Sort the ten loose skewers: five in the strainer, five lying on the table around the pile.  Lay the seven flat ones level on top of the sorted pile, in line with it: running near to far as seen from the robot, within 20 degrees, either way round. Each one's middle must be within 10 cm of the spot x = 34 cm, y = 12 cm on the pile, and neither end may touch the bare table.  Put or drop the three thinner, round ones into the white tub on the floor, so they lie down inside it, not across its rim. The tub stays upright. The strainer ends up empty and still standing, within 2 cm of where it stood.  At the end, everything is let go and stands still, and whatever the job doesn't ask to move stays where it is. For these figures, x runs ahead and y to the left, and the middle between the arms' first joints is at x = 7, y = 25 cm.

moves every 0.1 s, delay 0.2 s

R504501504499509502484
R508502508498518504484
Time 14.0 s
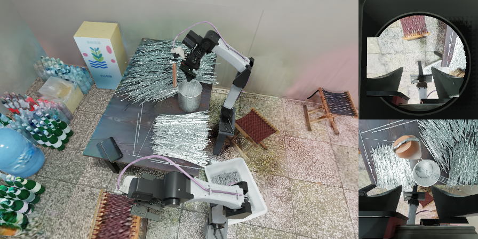C556 R515700464453588507521503598087 L475701295452587513522498598088

R512505515497532507475
R516505521496542509484
R516510525495549508476
R514515527494553507484
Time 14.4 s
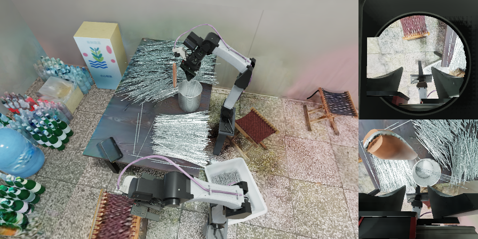C556 R516703467452587513537507593060 L475701295452587513522498598088

R511522529493554506475
R510524531494555506483
R509526533496556507488
R507526533498556507500
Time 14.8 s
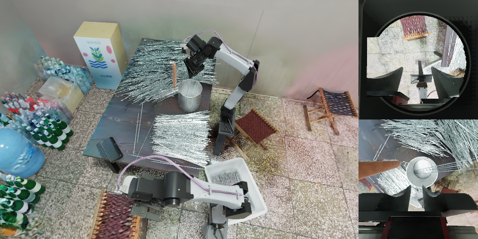C556 R520711474459587529576514563029 L475701295452587513522498598088

R507526532500554507500
R506525532502552507500
R505521528502543506500
R504517524503536505500
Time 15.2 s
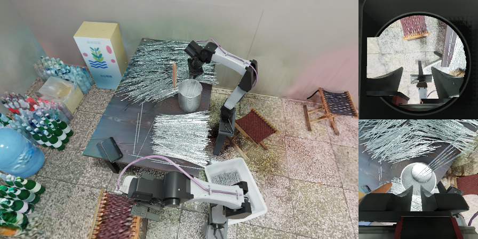C556 R521721482475587543597519518022 L475701295452587513522498598088

R503508518504524504500
R503502513504515502500
R502500510503509501500
R502499508503506501500
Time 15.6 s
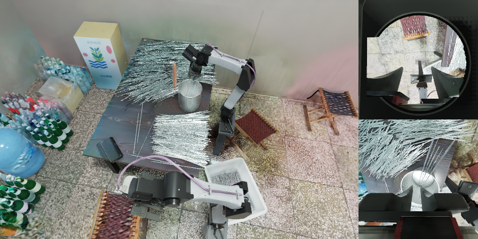C556 R521726487486586549597522488022 L475701295452587513522498598087

R502499507503505500500
R502499507503504500500
R502499505502503500500
R501500504
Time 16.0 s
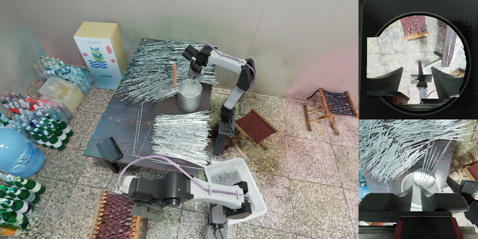C556 R521726488488585551596523484022 L475701295452587513522498598087

R501500502
hold
hold
hold
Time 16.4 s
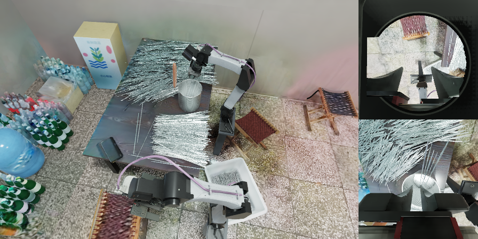C556 R522726489489584552596524482022 L475701295452587513522498598087

R509500500504492507500
R518498501508484514500
R529494495510476518500
R529489490511469520500
R524494487511464519500
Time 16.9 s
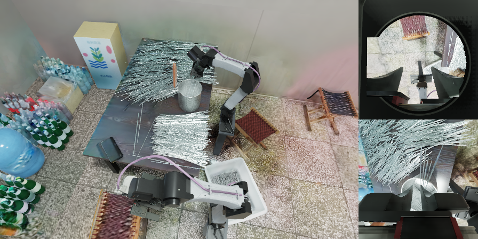C556 R525727493478579558593535487022 L475701295452587513522498598087

R518499485510460518500
R501504488507464513500
R486505492505469509500
R480502490503476506500
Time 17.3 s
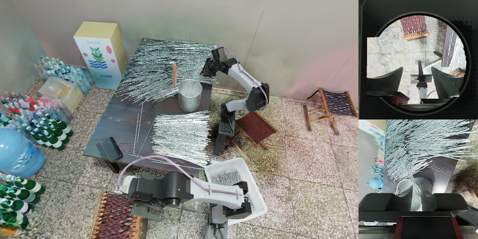C556 R539726496453564561584554508022 L475701295452587513522498598087

R486500489501484504500
R491496489501489503500
R493495492501492503500
R494496494501494503500
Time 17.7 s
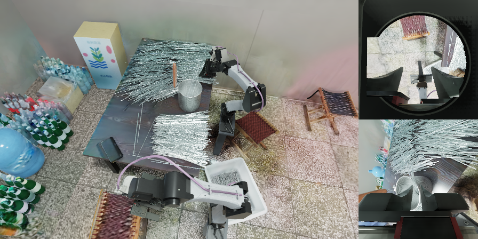C556 R536728495440560553578557524022 L475701295452587513522498598087

R495496494501494502500
R496497495501496502500
R498497497501497501500
R499498498
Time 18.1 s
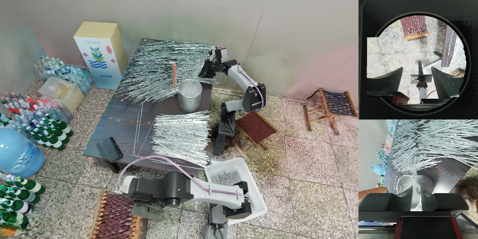C556 R535728494437559550576558527022 L475701295452587513522498598087

hold
hold
hold
hold
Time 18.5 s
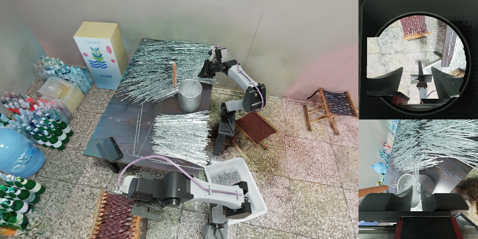C556 R534727493435558549575559529022 L475701295452587513522498598087

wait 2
R498503506
R496507511
R496510512
R498512509
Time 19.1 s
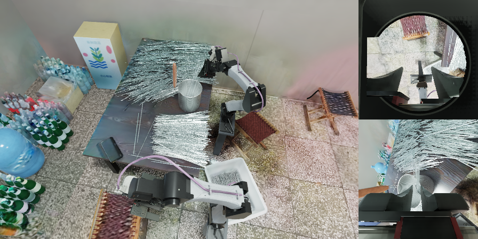C556 R534727494435557550575559530022 L475701295452587513522498598087

R499509505
R500505503
R500505501
R500504501
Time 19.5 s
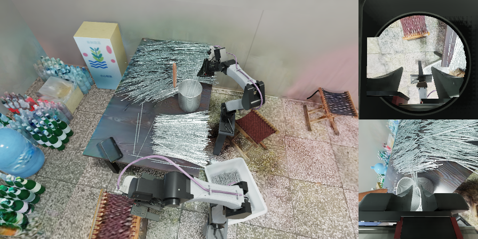C556 R533728497435557550575559530022 L475701295452587513522498598087

R500504502
R500504502499500500489
R500504501499500500489
R500503500499500500494
hold
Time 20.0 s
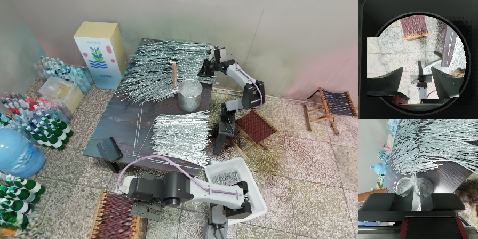C556 R533729497435558550575559530014 L475701295452587513522498598087

hold
hold
R500499500500500500489
R500500500500500500489
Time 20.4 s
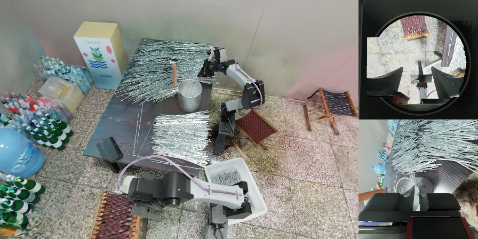C556 R533730497435558550575559529011 L475701295452587513522498598087

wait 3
R500491501503499499498
R501483503506497498498
R503480502506498496498
R505476502505499494498
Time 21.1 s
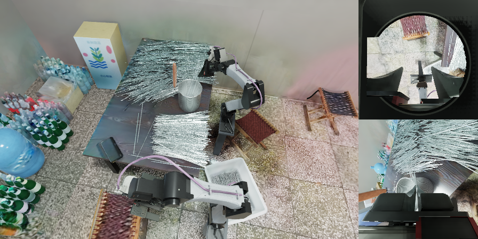C556 R533729497435558549575559530002 L475701295452587513522498598087

R504466502504505490498
R502458502504511485498
R501464504505510489498
R503477508505509494498
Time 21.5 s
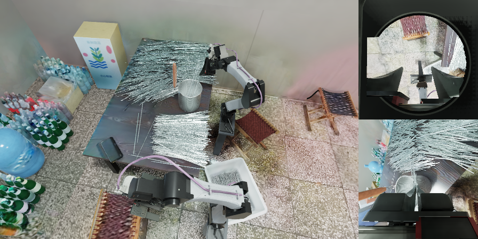C556 R535725496441564549580551530002 L475701295452587513522498598087

R505489508503508497498
R503490506503505499498
R501488504503504500498
R500487503503503501498
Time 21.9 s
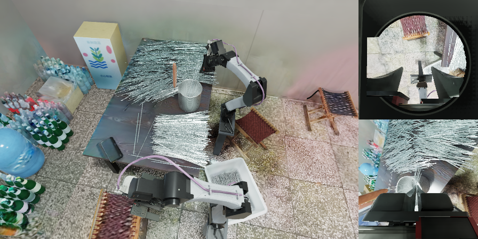C556 R535720496448567553585544527002 L475701295452587513522498598087

R500489502502502501498
R500493501
R500497499
hold
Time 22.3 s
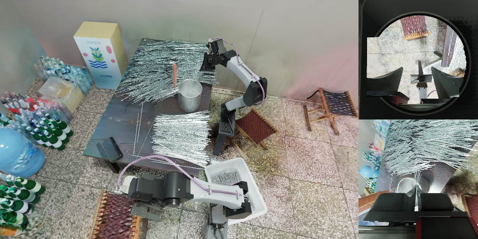C556 R535718497450566556586544525002 L475701295452587513522498598087

hold
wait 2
R500484504501498501498
R500469509502497502498
R497453512504495505498
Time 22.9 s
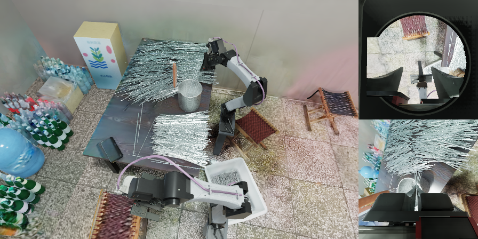C556 R535717497450566556586544525002 L475701295452587513522498598087

R496449511504492505498
R493448505505489506498
R490447502506487507498
R487442492507483507498
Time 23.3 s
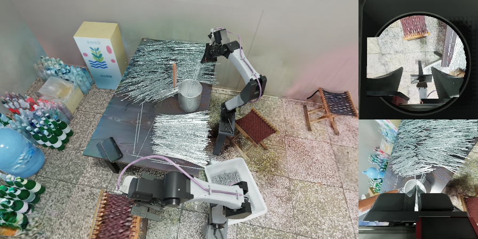C556 R535701500446562557584546528002 L475701295452587513522498598087

R485436485508479507498
R477451465506472501498
R470469449504467495498
R467502438501464487498
